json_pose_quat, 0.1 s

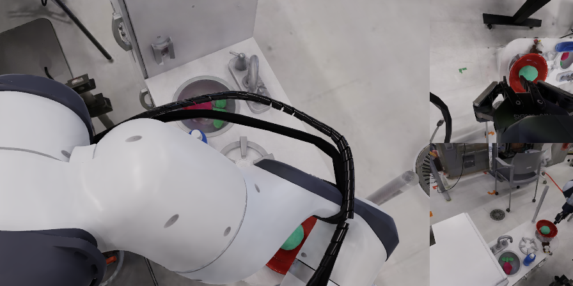R 594 -267 106, -2 31 -95, 0 95 31, 42. Camera 415 -243 981, 13 31 -94, 92 -38 0
{"arm": {"position": [0.594, -0.267, 0.106], "rotation": [0.012, 0.001, -0.988, -0.155], "gripper": 0.042}}

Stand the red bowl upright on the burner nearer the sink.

{"arm": {"position": [0.603, -0.263, 0.081], "rotation": [0.002, -0.002, -0.989, -0.150]}}
